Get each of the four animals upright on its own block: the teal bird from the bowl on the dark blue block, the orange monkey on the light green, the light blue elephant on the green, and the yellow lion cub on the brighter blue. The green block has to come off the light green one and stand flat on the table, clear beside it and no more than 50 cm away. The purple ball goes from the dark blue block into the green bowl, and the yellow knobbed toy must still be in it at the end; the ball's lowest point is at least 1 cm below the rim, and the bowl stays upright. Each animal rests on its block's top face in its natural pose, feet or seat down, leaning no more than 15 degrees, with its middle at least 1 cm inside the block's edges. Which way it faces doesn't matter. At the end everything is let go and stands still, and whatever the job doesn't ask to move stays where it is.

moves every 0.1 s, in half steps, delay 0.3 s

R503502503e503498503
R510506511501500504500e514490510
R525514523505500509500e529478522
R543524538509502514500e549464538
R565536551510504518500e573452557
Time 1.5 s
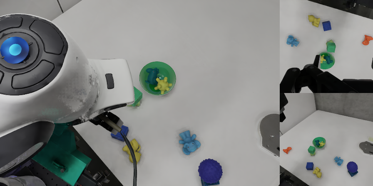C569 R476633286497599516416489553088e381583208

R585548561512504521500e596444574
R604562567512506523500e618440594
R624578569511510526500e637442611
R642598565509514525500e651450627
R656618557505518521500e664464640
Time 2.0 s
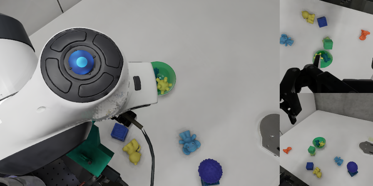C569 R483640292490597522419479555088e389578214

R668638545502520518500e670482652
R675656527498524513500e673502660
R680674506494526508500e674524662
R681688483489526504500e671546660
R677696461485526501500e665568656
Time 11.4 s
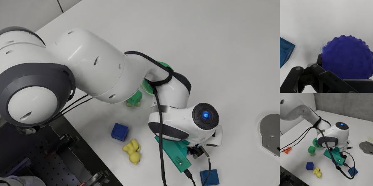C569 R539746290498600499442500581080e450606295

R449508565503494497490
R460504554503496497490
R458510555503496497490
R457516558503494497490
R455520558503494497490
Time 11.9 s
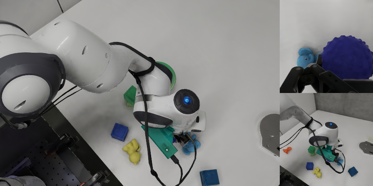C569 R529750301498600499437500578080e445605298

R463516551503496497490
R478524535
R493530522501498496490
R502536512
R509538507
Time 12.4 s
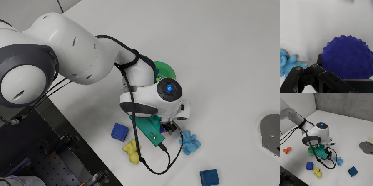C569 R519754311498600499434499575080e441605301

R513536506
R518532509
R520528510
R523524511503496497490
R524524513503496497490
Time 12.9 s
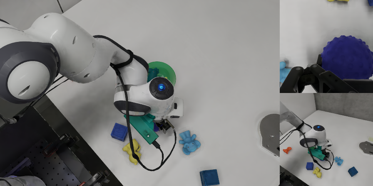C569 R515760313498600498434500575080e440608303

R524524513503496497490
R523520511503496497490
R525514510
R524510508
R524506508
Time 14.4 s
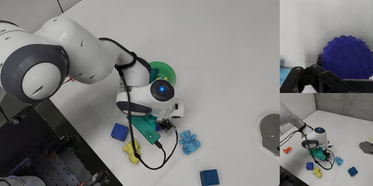C569 R517765314500600500432500573080e443612305

R499500503500500500507
R500500500
R497478499
R497456499
R497414499501496502500
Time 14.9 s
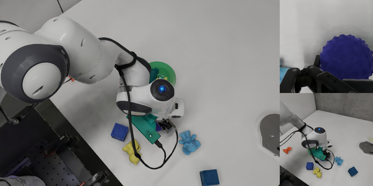C569 R518765315500600500432500573088e443612305

R493374498501492502500
R483344506505478507500
R469328513507466513500
R463346545508456516500
R462370573508450516500
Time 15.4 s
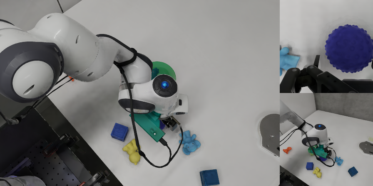C569 R522756316503600499429502570088e441608303

R466412584507452514500
R476448587504456511500
R483472584501458510500
R488488555499470509500
R494500555497472510500
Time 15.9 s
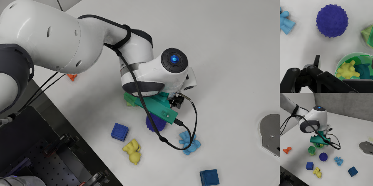C569 R521733329498600506413495549088e435595295

R502510559497470510500
R506514570497466510500
R505512551496474508500
R506520553496472508500
R505528557498470507500
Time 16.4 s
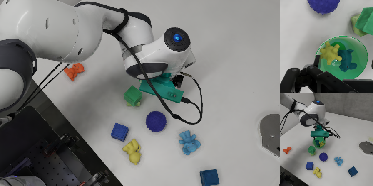C569 R519730344493599508405491530088e436597297

R507532563498468507500
R507528550496474506500
R504534535496476506500
R500536519496478506500
R500536511496478506500
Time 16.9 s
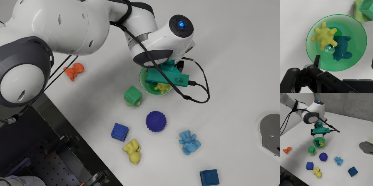C569 R520734357490599509401489512088e440604301

R498532505496482506500
R497526503496484506500
R496520501496488506500
R496516501498488505500
R496514501498490505500
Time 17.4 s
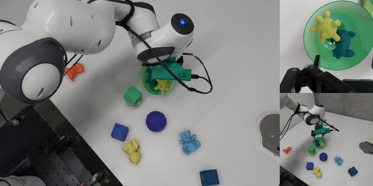C569 R520741362488599508401488500088e443611304

R494512502498490505500
R494512502498490505500
R496506499496494506500
R497502497495496504500
R496498495495496504500
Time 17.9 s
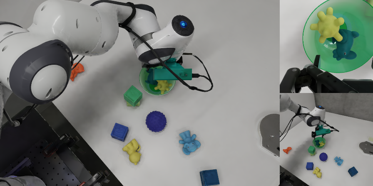C569 R520745363486599508401487494088e445615305

R495496493495498504500
R495494491495498504500
R495494491495498504500
R497496491
R497496492
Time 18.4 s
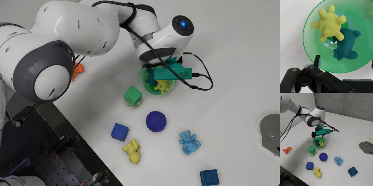C569 R520746364486599508401486493088e445616306

R498496494
R499498496
hold
hold
hold
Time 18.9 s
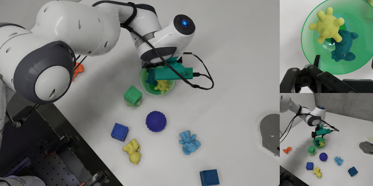C569 R519746363484599506402485491088e446616305

R497502499501500502471
R497508499504498505471
R497514499506496506475
R497518499508494506485
R493540505508494506500
R489556510508494504500
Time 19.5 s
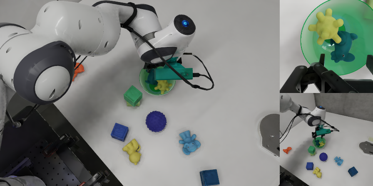C569 R519746363483598505402484492068e446616305

R488564515507496502500
R491562518506496500500
R498556518506496498500
R502546518508496497500
R504538518508498497500
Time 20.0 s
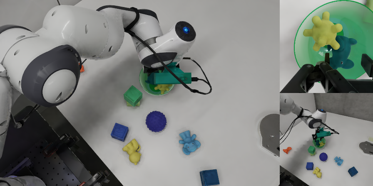C569 R517752361480598506402481490058e448618305

R506532517509498497500
R506530517509498497500
R505530515509498497500
R503530516508498497500
R505526515508498497500
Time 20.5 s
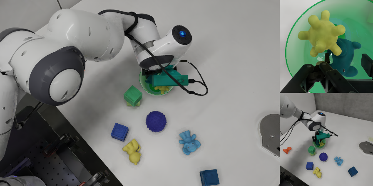C569 R516759362480598505402480490058e449623307

R505520515508498497500
R507516514508498497500
R507512514508498497500
R507512513508498497500
R507512513508498499500
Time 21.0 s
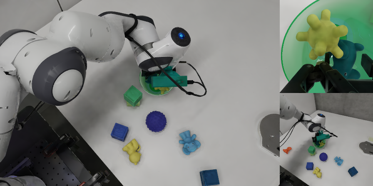C569 R515761362480598505402480490058e449625308

R505510509508498499500
R504508505
R503504503
hold
hold
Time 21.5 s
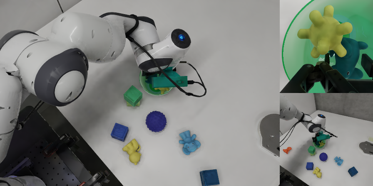C569 R516763364480598508402481489058e450626308

hold
hold
hold
hold
R497500499498502501460
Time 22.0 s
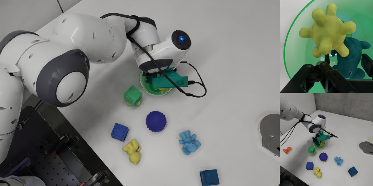C569 R516763364480598509402482488058e450626307

R497500499498502501460
R497498499498502501460
R497500499498502501460
R497500499498502501460
R497500499498502501460
R497500499498502501460
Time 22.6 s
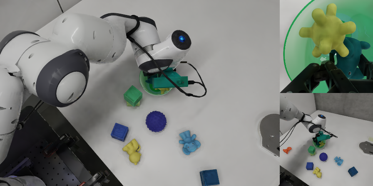C569 R516763364480598509402482488045e450626307

hold
hold
hold
hold
R496496495500496500490
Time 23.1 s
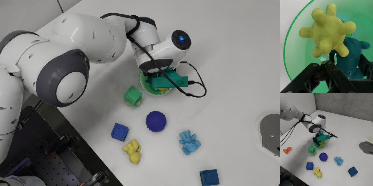C569 R516763364480598509402481489045e450626307

R494492494502492499490
R492488490503490501490
R490484489503486501490
R488480485505484502490
R486476484505484502490
R483468483506486504490
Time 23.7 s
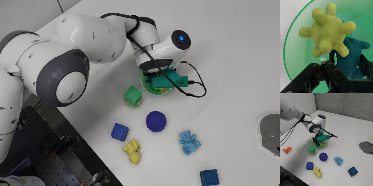C569 R516763364480598509403481488045e450626307

R479462484506490506490
R476458487506492506490
R474456488507494508490
R476452487505498507490
R479452488501504504490
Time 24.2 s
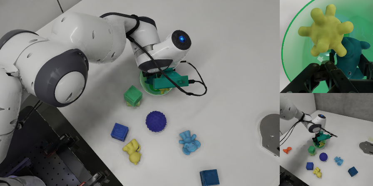C569 R515761363479597509403481483045e450624307

R479448488501508502490
R480446486498512501490
R480438486498510501490
R485428486
R486440486
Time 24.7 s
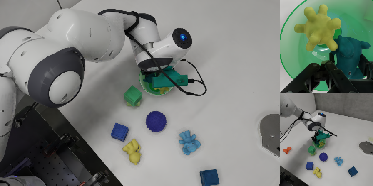C569 R513756363477597510403479485045e449620306

R488456485
R488472483
R489484481
R490488482
R492486484
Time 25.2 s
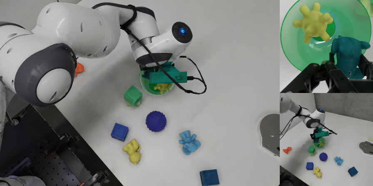C569 R512748364478597511403479489045e446614304

R493486487
R495486493
R497490497
R499496498
hold
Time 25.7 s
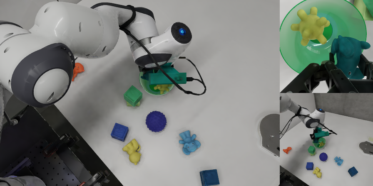C569 R511747362477597510403478488045e446612303

R502506499
R503506501
R505504502
R505504502
R505504502
